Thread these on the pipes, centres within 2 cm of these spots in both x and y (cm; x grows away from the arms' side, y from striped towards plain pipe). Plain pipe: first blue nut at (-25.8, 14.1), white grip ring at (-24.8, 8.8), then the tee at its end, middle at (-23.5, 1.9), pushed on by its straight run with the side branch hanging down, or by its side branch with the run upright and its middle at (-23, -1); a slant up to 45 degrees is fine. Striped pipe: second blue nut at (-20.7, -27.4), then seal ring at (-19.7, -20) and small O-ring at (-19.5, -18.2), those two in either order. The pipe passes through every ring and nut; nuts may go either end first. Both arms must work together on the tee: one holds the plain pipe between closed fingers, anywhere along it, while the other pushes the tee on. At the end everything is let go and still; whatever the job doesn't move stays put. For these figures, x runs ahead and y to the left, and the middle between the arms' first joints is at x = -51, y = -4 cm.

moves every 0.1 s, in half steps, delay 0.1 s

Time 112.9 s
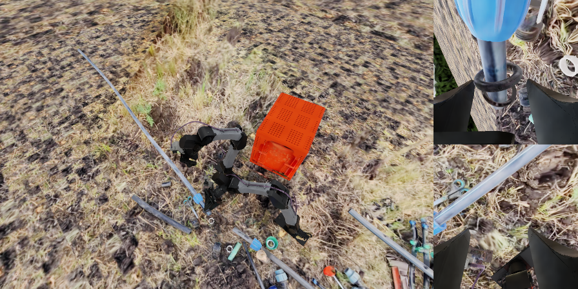C554 R460762406443582496491498600068 L487803348425551459543586529060

L500494494
L500494494
L514484503
L528476514501496504500
L539472523508492511500
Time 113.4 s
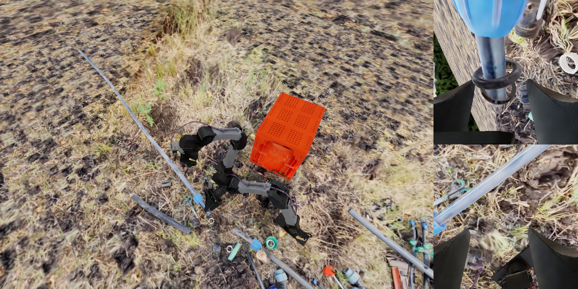C554 R460762406443582496491498600068 L489803347427552456543586529060

L548466532517490520500
L544474527524484527500
L535486519529480530500
L527500510534476534500
L523506509535476536500
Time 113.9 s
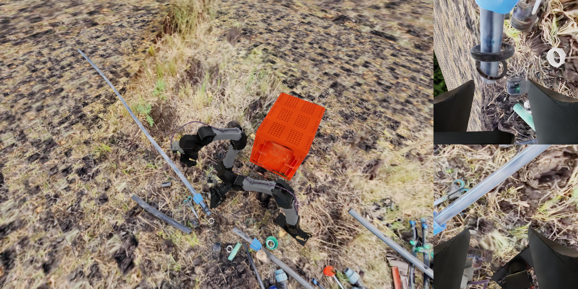C554 R460762406443582496491498600068 L496802351424547456528586543060

L523508509536476534500
L523506509536478534500
L520508506536478537500
L520508506536478537500
L517512503536478534500
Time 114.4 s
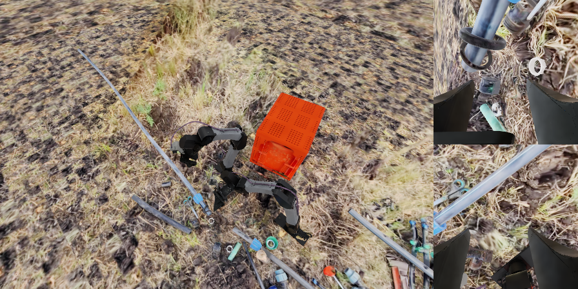C554 R460762406443582496491498600068 L499806351421540454502577564060

L513514502536480534500
L507514499538480536500
L506514494538480536500
L503516489538480536495
L502518487536482534495
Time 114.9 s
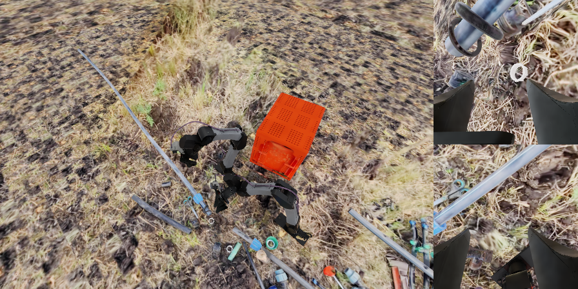C554 R460762406443582496491498600068 L499811351418533453477557579059

L500522480535482533495
L499526473535480533500
L497530469534480531500
L499538467534482529500
L499548467532484527500
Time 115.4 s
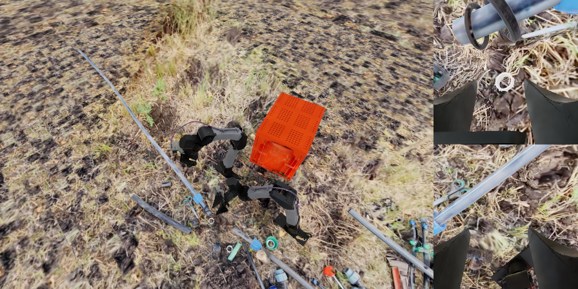C554 R460762406443582496491498600068 L498813348416524451457526586054

L502558467531486526500
L502562473522488517500
L500558477514492509500
L500550483510494504500
L500544483506496503500
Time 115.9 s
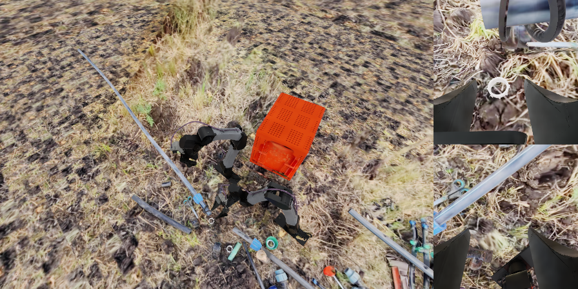C554 R460762406443582496491498600068 L497819344416518448448504585054

L502542484504498501500
L502542484503498500500
L502544484504498499500
L502540487
L502536490
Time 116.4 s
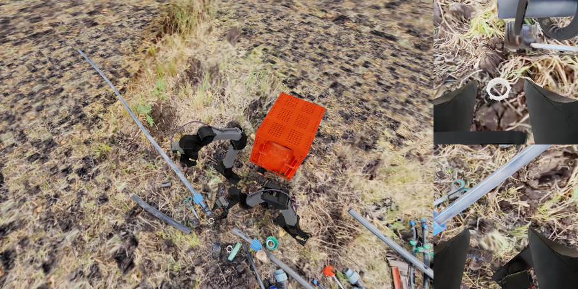C554 R460762406443582496491498600068 L496822342417517447446497584054

L503530494
L501526496
L501526496
L503526497
L503524497
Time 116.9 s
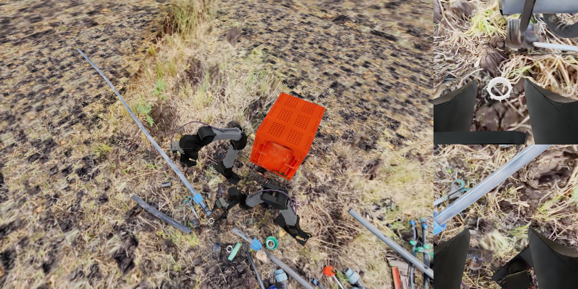C554 R460762406443582496491498600068 L496823342417517447445497584054

L503520497
L501512499
L500506500
hold
hold
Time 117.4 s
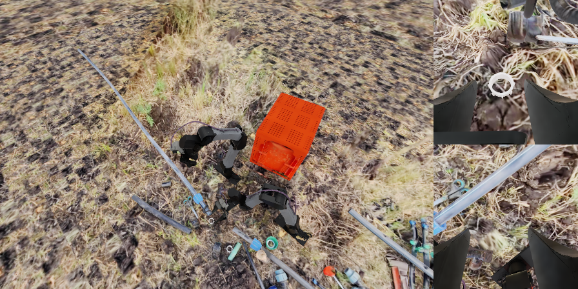C554 R460762406443582496491498600068 L496825341417518447446498584054

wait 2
L494510494500500503500
L489522491
L489532489
L490530493
L486516497
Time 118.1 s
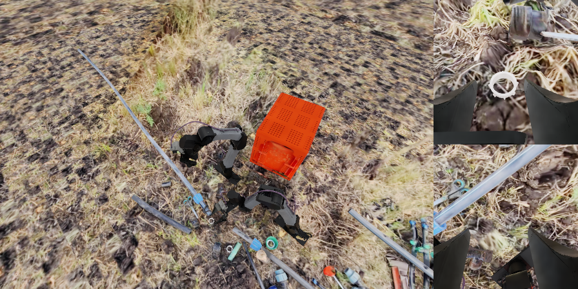C554 R460762406443582496491498600068 L495831340417518447446498584054

L487504501
L484500501
L483498503
L482502501
L480506503
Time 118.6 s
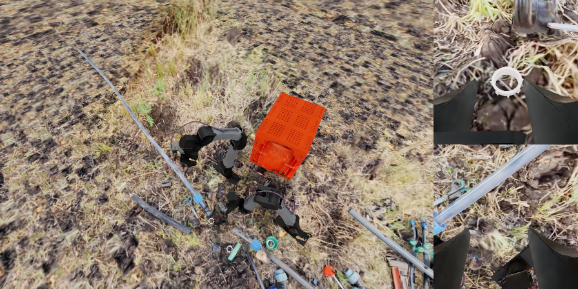C554 R460762406443582496491498600068 L495833339417518447446497584054

L482506501
L486506503
L489506503
L490504504
L490504504
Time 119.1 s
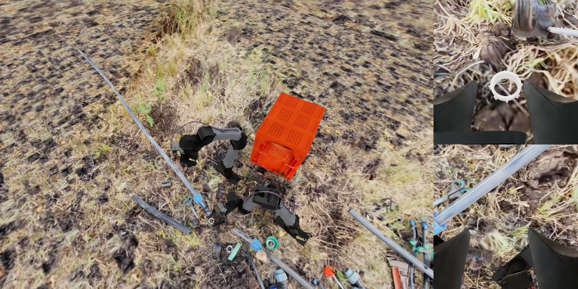C554 R460762406443582496491498600068 L494833338417517447445496584054

L491504503
L491504503
L493504504
L496504504
L499504504
L500504503
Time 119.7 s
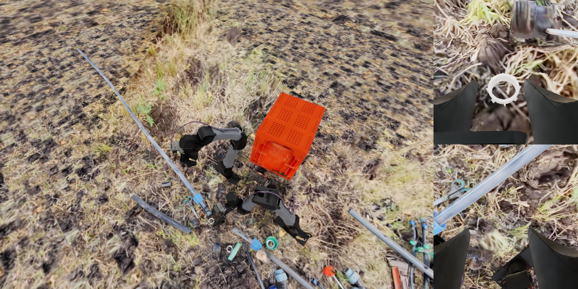C554 R460762406443582496491498600068 L493833338417517447445497584054

L500504503
L500504503
L500504503
L500504503
L500504503
L500504503
L500504503
L501504501
L500504503500502500460
L501504501500502497460
L503504500500502497464
L503500500500500500470
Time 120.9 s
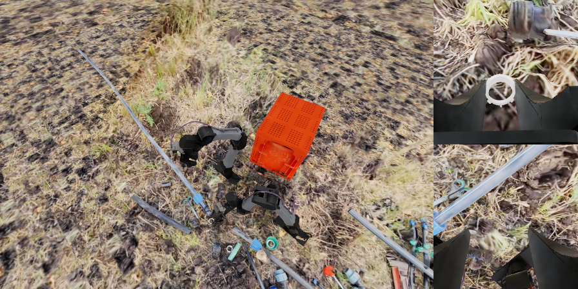C554 R460762406443582496491498600068 L492833339417517447446497584030

L503500500500500500470
L504500499500500500470
L511484500499502496490
L518464502496504493490
L535456502493510484490
L549450502489512480490
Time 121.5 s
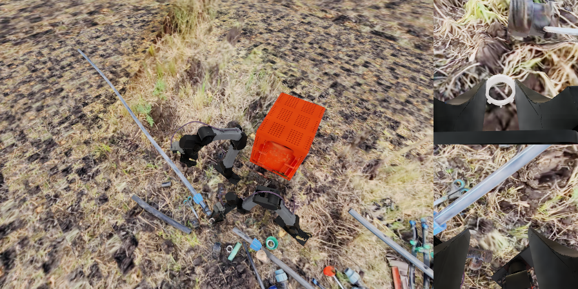C554 R460762406443582496491498600068 L494833339417522449448503585030

L551442498485516476490
L544438496483518474490
L527422493486520474490
L510404487489520477490
L496386484490518482490
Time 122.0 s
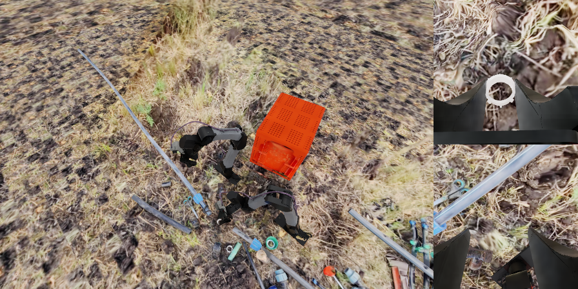C554 R460762406443582496491498600068 L507833337422545456467530590030

L479370481493516487490
L476366487493516490490
L480372489492518489490
L486380486489518489490
L486382483489518489490
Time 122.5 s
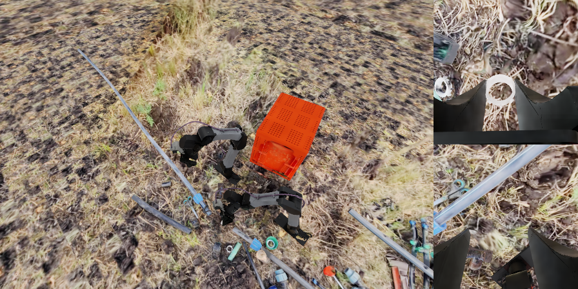C554 R460762406443582496491498600068 L511823334434565462491544589030

L487380479489518489490
L487376479489518489490
L486374477489520489490
L486376477489520489490
L486386477487518490490
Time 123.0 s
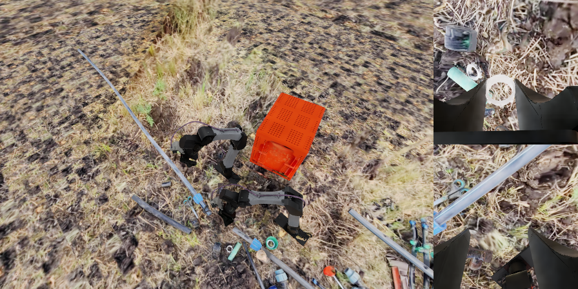C554 R460762406443582496491498600068 L515812331450579464518550585030

L487400479487516490490
L492422477487514493490
L495438474490510496490
L497448475493506504490
L495454477496502513490
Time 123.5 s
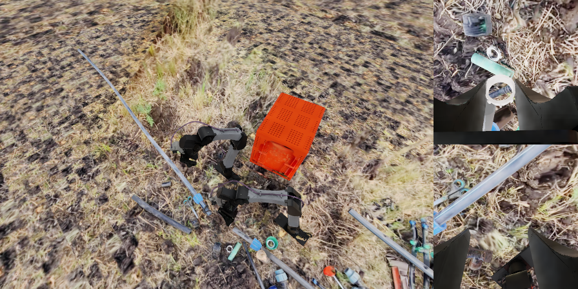C554 R460762406443582496491498600068 L518803328460585465535549579030

L497456477496500516490
L497458480497498517490
L503458477497496517490
L506456477497496520490
L507452476497496520490
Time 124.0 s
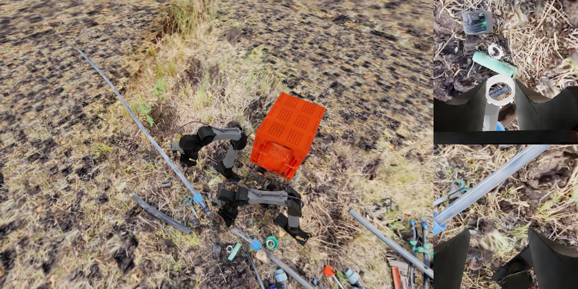C554 R460762406443582496491498600068 L519804326461585465538549579030

L503450480497496520490
L500452483497496520490
L499454484497496520490
L497454486497494520490
L494452486497494520490
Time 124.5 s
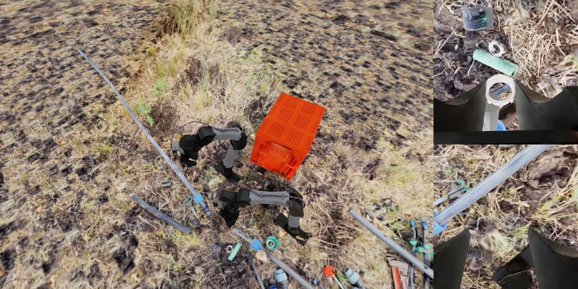C554 R460762406443582496491498600068 L520804326461585465538549578030

L494452486497494520490
L497458486497494517490
L499470487497496511490
L502488490497496506490
L500500494
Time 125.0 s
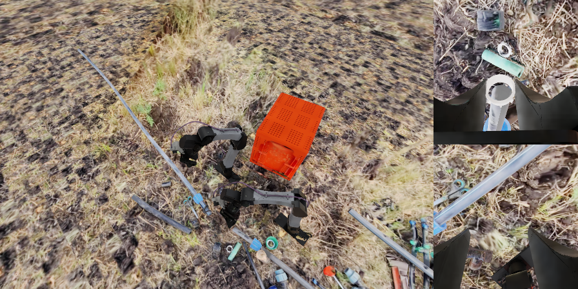C554 R460762406443582496491498600068 L520798324454581464532553579030

hold
hold
hold
hold
L499504501503500503490
L496508501506502503490
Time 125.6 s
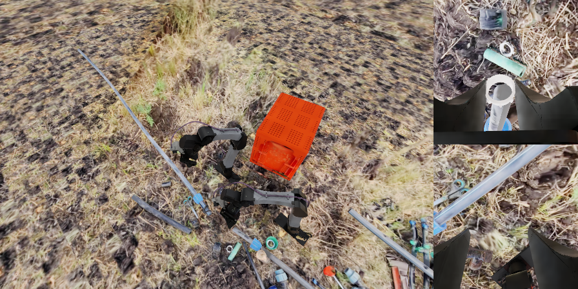C554 R460762406443582496491498600068 L519798324454581463531553579030

L506506497
L511500497
L510496502
L508496500
L510500499
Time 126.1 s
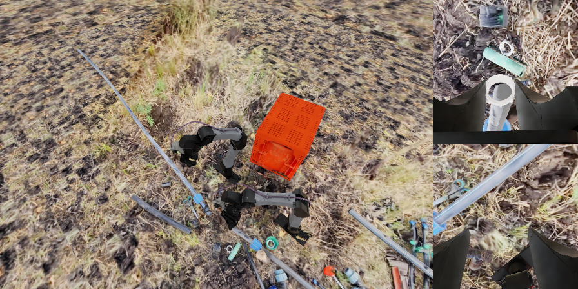C554 R460762406443582496491498600068 L521799322454581463529553580030

L508502500
L506504503
L501506504503506500490
L501504504
L500502506
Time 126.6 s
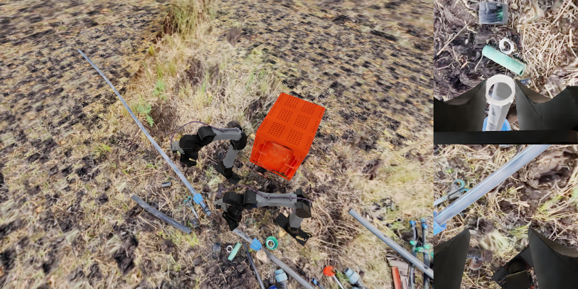C554 R460762406443582496491498600068 L522800321454581463529553580030

L500500506
L500498506
L500498506
L500498506
hold
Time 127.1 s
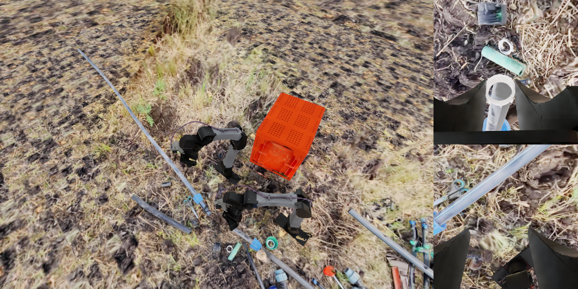C554 R460762406443582496491498600068 L522800321453581465530552580030

hold
hold
hold
L501506499
L501510499
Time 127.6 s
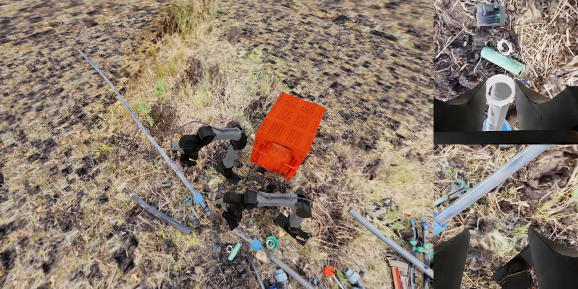C554 R460762406443582496491498600068 L522800322453581465531552580030

L501514499
L500516497
L500514497
L503518497
L504520496497498494490
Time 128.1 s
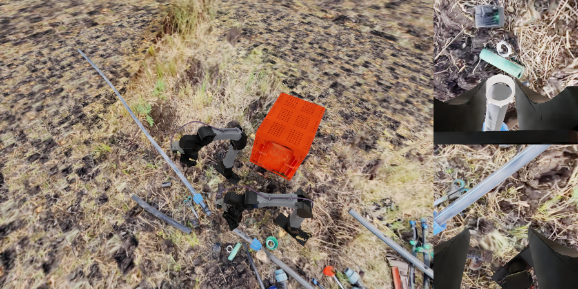C554 R460762406443582496491498600068 L522801322451580466531552579030

L506520497493498490490
L509520494487498479490
L510520493480498472490
L504514493475498466490
L501510493473498464490
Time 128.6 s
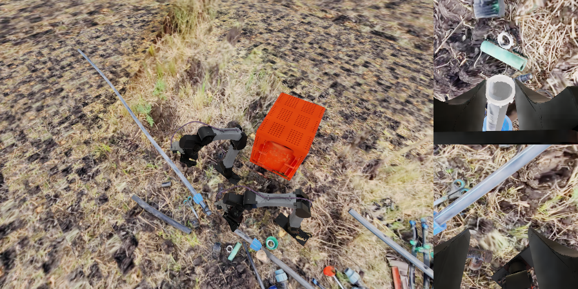C554 R460762406443582496491498600068 L526802319462583460537554576030

L500506494478500474490
L497500494483500486490
L509500489487500490490
L514500483489500494490
L530502473490500496490
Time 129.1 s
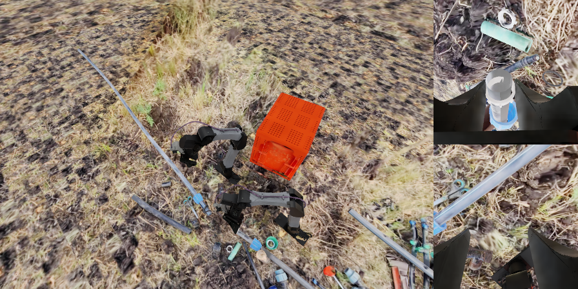C554 R460762406443582496491498600068 L529803318473584453544554572030

L547504465492500497490
L553502459494500497490
L547502465
L537504472
L520502483
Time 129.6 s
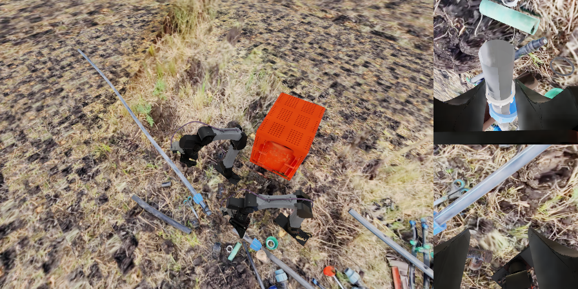C554 R460762406443582496491498600068 L538803311473583450544556570030

L517502486
L514502486
L517502486
L514500486
L514500489
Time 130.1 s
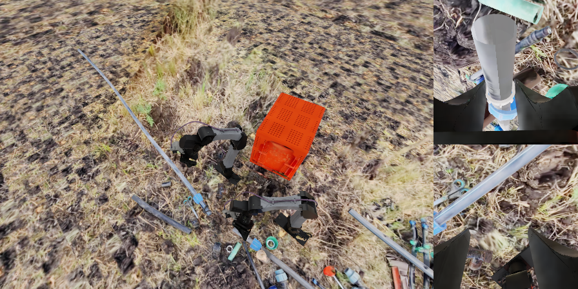C554 R460762406443582496491498600068 L542804308474583450545556570030

L513502487
L514502489
L509500492
L504500496
hold
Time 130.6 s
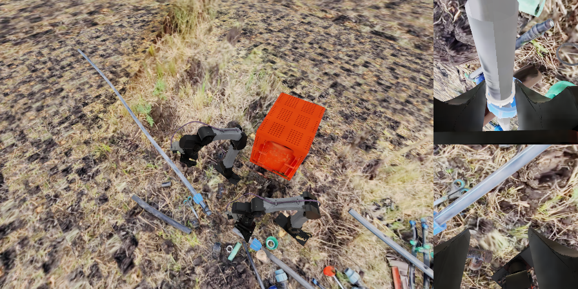C554 R460762406443582496491498600068 L544804307473583451545556570030

hold
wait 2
R511520489503488497500 L500500497499498499524
R524540476504478496500 L500500497499498499524
R537558464506464494500 L500500497499498499520
R544562459509456494500
